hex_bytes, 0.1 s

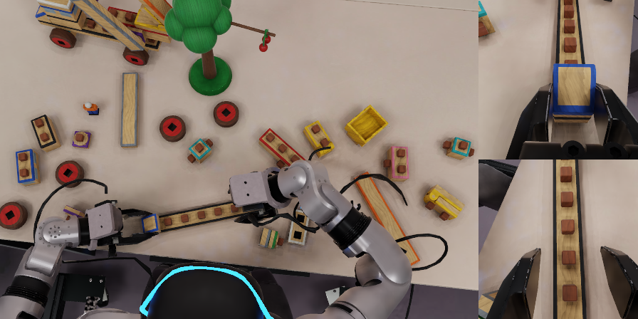R -6 868 154, -69 71 -15, -21 -1 98, 48. L -166 883 120, 88 45 17, 19 -1 -98, 31. Camera 917, 0 96 27, 100 0 0

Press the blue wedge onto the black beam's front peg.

8008008008008008006E981B8027E87F97F77F9FFF
